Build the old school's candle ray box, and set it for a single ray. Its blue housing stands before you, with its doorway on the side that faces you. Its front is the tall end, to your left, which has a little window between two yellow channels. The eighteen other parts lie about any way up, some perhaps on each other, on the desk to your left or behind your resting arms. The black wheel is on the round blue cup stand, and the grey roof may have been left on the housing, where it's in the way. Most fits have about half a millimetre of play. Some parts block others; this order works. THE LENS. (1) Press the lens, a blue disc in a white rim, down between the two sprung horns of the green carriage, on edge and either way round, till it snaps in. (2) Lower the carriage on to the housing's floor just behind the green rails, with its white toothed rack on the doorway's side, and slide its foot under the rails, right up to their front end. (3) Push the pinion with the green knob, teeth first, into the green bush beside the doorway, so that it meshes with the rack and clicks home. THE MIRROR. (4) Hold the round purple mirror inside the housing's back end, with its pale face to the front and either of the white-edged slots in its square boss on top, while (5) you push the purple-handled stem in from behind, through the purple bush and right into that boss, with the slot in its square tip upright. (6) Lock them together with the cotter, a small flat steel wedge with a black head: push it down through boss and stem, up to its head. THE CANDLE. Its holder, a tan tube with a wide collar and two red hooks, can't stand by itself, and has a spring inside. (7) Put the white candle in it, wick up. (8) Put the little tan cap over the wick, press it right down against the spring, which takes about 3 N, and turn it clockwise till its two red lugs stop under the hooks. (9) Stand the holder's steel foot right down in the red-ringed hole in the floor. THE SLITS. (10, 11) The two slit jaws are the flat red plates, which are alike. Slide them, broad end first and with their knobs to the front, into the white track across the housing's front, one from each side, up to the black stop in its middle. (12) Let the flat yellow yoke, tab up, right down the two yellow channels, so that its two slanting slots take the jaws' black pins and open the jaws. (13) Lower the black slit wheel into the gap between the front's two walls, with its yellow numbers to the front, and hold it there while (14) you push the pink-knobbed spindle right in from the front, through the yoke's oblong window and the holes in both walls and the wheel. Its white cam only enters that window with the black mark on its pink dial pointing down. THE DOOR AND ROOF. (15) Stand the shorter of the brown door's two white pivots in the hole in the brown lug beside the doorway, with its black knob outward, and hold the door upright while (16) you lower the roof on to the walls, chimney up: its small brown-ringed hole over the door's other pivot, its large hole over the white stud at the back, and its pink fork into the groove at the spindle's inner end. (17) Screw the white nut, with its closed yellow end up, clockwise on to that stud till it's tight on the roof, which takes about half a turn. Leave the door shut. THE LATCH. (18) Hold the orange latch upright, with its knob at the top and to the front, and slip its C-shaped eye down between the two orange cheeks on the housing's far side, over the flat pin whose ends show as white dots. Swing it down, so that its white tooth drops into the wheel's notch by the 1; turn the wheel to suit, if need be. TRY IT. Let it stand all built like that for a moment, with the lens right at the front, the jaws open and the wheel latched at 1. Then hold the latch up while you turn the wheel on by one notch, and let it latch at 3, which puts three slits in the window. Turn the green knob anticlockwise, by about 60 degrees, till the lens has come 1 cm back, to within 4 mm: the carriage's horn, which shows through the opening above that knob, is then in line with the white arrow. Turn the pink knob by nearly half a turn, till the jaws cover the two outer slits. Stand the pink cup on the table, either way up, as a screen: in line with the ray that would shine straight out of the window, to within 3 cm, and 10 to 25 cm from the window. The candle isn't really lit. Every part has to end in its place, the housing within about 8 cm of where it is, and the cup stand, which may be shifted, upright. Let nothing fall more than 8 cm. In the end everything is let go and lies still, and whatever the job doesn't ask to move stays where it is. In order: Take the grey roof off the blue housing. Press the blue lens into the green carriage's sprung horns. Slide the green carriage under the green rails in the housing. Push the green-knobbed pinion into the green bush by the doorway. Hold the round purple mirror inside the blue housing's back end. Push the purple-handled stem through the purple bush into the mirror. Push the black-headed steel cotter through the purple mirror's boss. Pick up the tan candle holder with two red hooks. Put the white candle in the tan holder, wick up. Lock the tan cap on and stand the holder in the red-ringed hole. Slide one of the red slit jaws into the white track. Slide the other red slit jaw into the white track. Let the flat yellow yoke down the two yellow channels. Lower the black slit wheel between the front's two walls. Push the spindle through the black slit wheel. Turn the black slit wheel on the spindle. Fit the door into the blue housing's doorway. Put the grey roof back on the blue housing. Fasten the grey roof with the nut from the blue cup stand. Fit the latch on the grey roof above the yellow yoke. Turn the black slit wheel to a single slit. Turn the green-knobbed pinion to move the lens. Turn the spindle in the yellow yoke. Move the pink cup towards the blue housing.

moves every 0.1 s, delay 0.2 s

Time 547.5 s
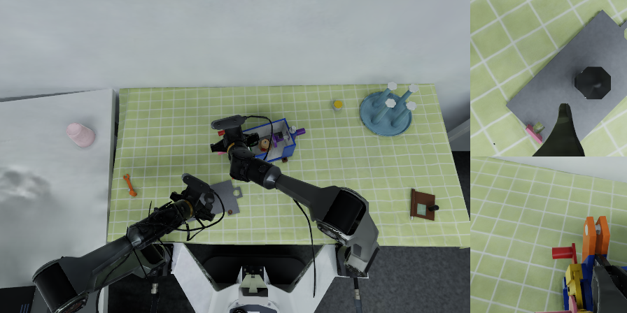C571 R485712343483571568597500524005 L461730292520592534587499451053

R505521486493504498500 L497500497
R505521486493504498500 L497500498
R505521486493504498500 L497500498
R505521486493504498500 L497500498
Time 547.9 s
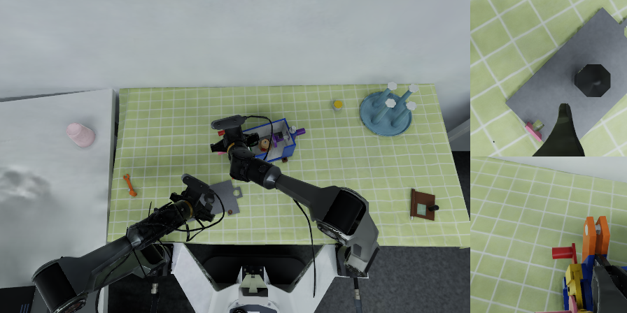C571 R485712343483571568597500524005 L461730292519592533587499451053

R505521486493504498500 L498500499
R505521486493504498500
R505521486493504498500
R505521486493504498500
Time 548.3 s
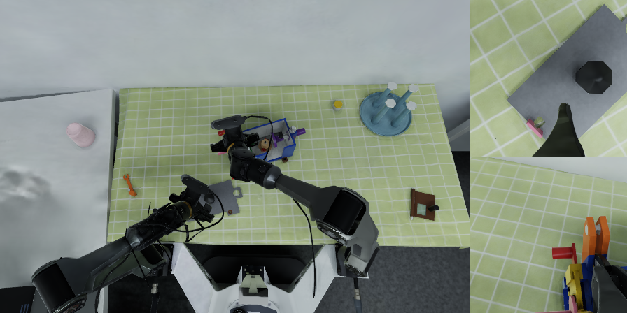C571 R485712343483571568597500524005 L460730291519593533587500451053

R505521486493504498500
R505521486493504498500
R500500500500500500500
hold
R500503498
R500503498
R498503502499501500504
R497503507
R494502511
R492501514
R491501516
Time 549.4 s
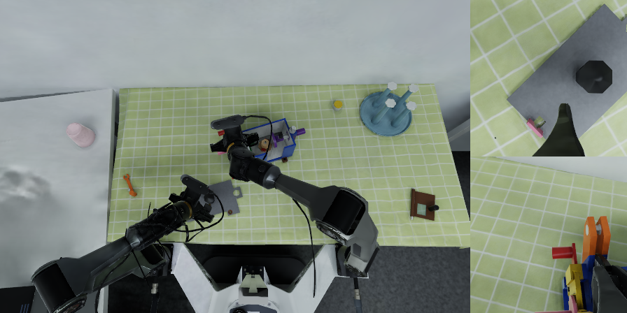C571 R485712344484572568597499524005 L460730291519593533587500451053

R489501518
R488501520
R487500520
R489499516502498502500
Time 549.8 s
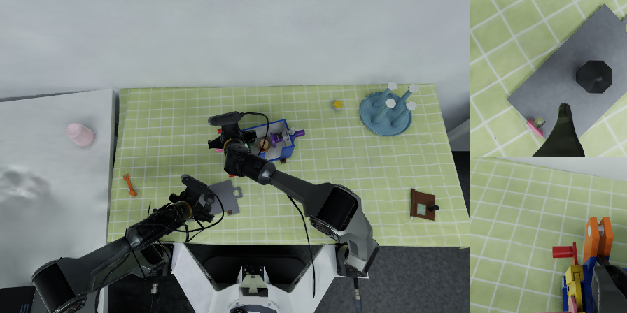C571 R483712346486573567598499521005 L460730291519593533587500451053

R489499516502497501500
R488499516502496501500
R488498518503496501500
R487498518504496502500
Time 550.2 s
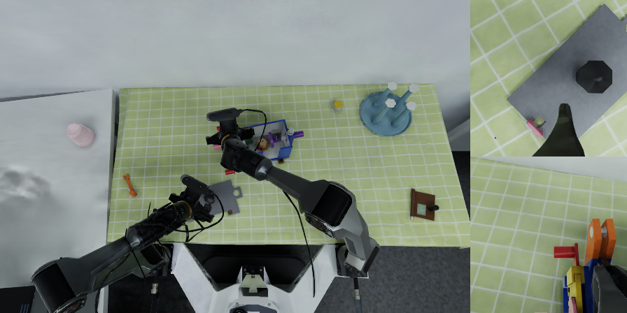C571 R482713348488574566598500519005 L460730291519593533587500451053

R486497519504495502500
R486496519504495502500
R487495517504494501500
R488495515505494501500
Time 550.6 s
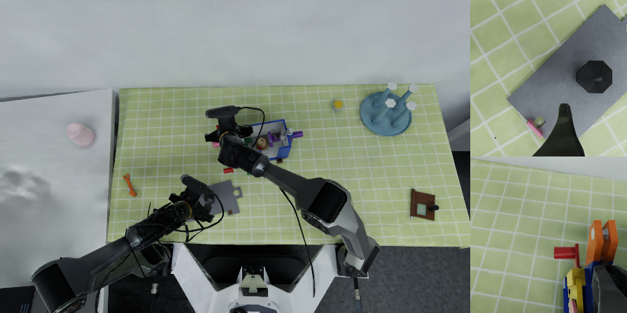C571 R481713350489575565598500517005 L460730291519593533587500451053

R489495513505494501500
R489494513505494502500
R489494513505494502500
R489494513505494502500
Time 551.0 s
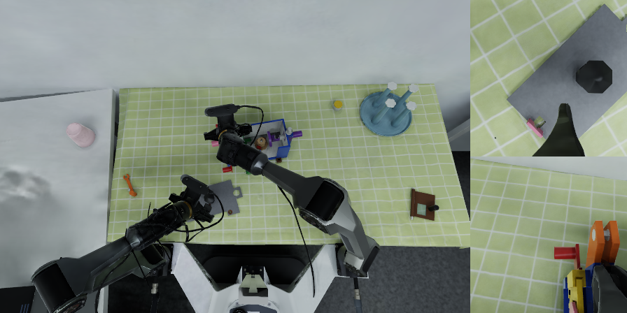C571 R481714351489576565599500517005 L460730291519593533587500451053

R489494512505494502500
R489494512505494502500
R489494513505494502500
R490494511505494501500
R490494510505494501500
R492494508505494501500
R493495507504495501500
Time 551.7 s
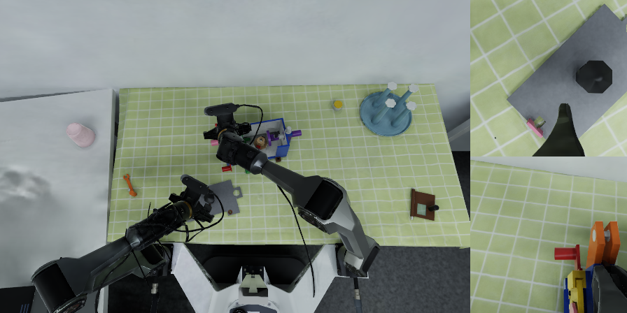C571 R480714352488575565598500518005 L460730291519593533587500451053

R493495507504495501500
R494495507504495501500
R494495506504496501500
R494495506504496501500
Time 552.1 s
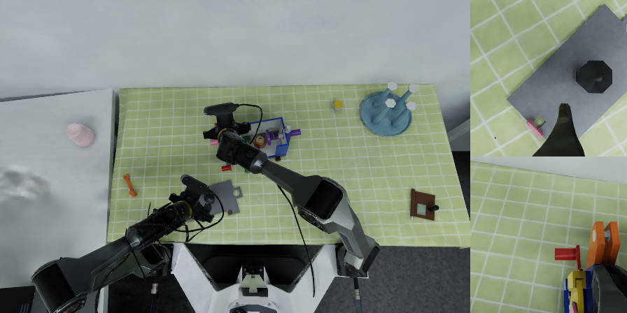C571 R480714353487575565598500518005 L460730291519593533587500451053

R495495505503496500500
R496495504503497500500
R498496503
R499497502
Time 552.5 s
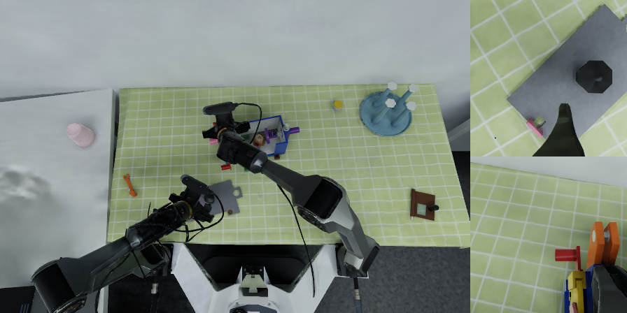C571 R479714354485574566598501521005 L460730291519593533587500451053

R499497501
R499497501
R500497501
R500497501
R500497501
R500497501
R500497501
R500497501
R500497501
R500500499500500500509
R500502498
R500503497499500500500
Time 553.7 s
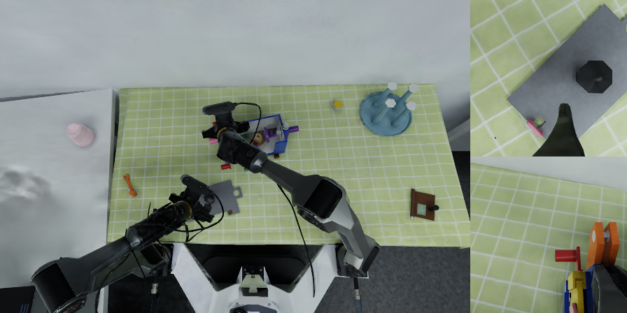C571 R478714354485573566598501522005 L460730291519593533587500451053

R500503497
R500503497
R501503497
R501503497
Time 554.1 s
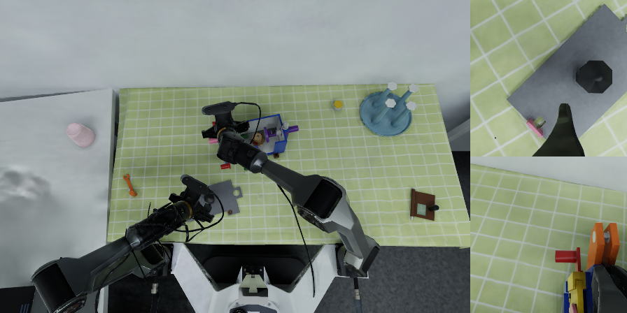C571 R478713354484572567597500523005 L460730291519593533587500451053

R501503497
R501503497
R501503497
R501503497
R500503497
R500503497
R501503496
R501503497
R501503497
R501503497498501500514
R501503497
R503503496497503500496
R507503495496505500495
R506502495497504500500
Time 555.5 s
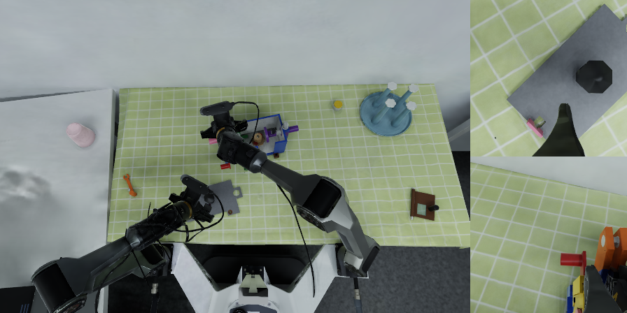C571 R477714355482571568597500526015 L460730291519593533587500451053

R504501495497504500500
R503502495497503500500
R502501496
R501501497
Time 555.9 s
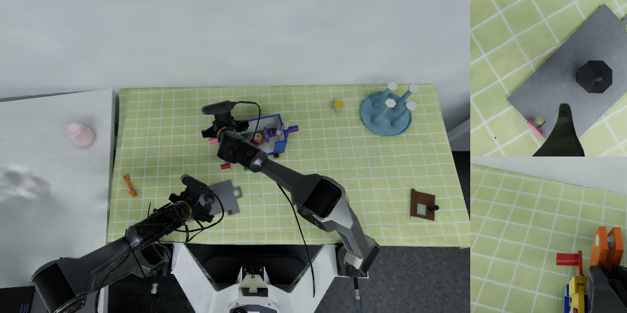C571 R477714355483572567597501524012 L460730291519593533587500451053

R501500498
R502500500498501499500
R501500500497501499500
R500500501496500498500
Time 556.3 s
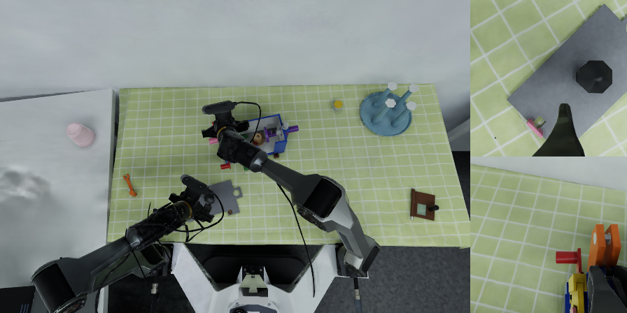C571 R478714355484573566598502522012 L460730291519593533587500451053

R499500503497499498500
R500500504497499498500
R501500506497500498500
R501500506497500498500
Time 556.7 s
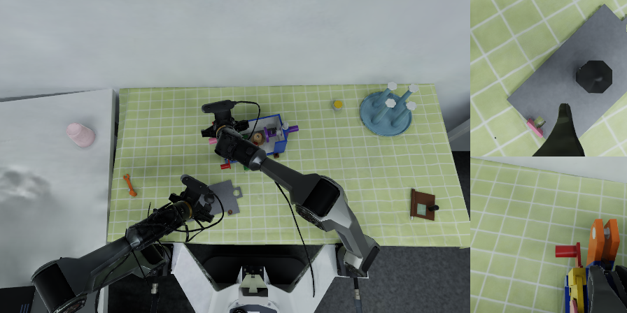C571 R478713354486577563598501521012 L460730291519593533587500451053

R501499507
R502498507498500499500
R502498508498500499500
R502498508498500499500
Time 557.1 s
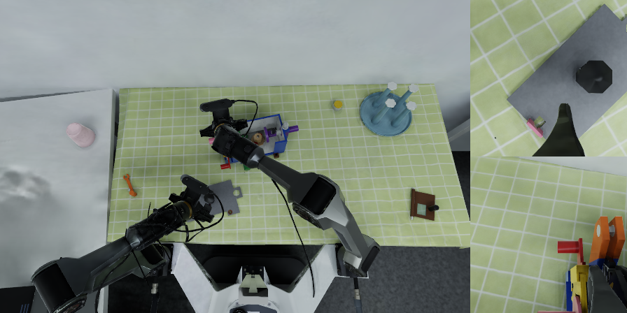C571 R477714353487580559598500521012 L460730291519593533587500451053

R502497508499500500495
R502497509501500500495
R501497508502500501495
R499497508502499501495
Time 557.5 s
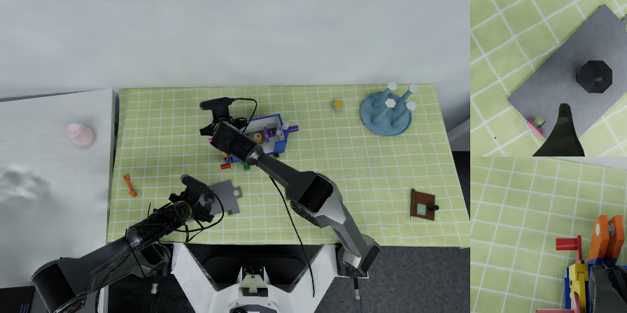C571 R478714353489582556598500520008 L460730291519593533587500451053

R499497507502499501495
R499497507
R499497506
R499497506502500501509
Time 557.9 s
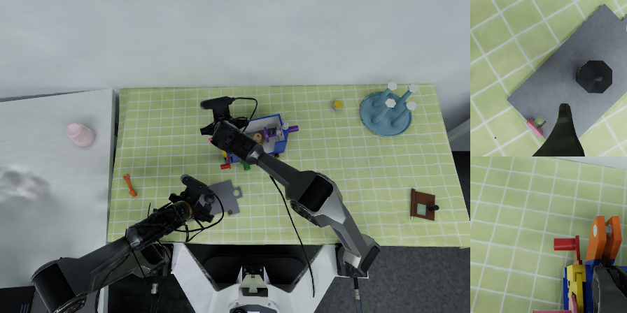C571 R478714354489582556598499520005 L460730291519593533587500451053

R499497505
R499498504
R499498503
R499497502
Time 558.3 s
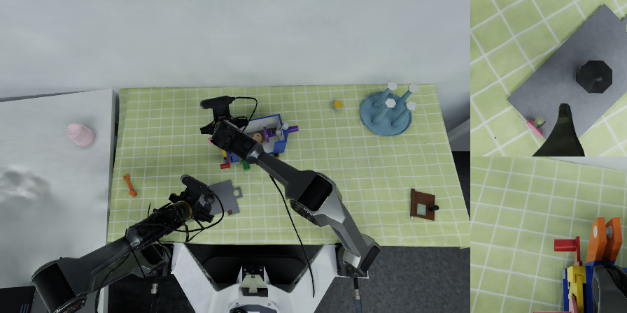C571 R478714354489582556598500520005 L460730291519593533587500451053

R499498502
R500498501
R500498501
R500498500
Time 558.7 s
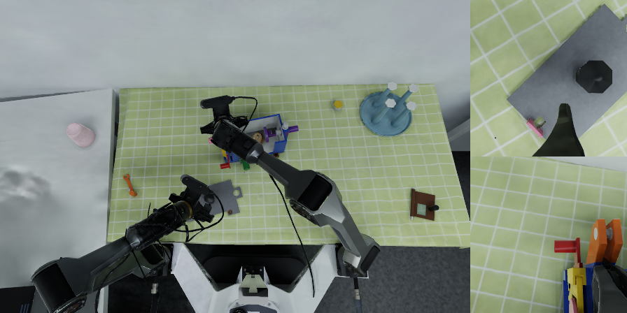C571 R478714355489582556598500520005 L460730291519593533587500451053

hold
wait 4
R500497497501499501500
R499495495
R500494494502499501500
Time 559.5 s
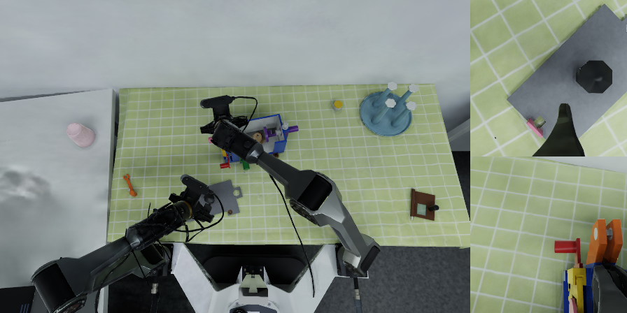C571 R478714355489582557598500520005 L460730291519593533587500451053

R501493492
R501492490502500500500
R501492489502500500500
R502492488
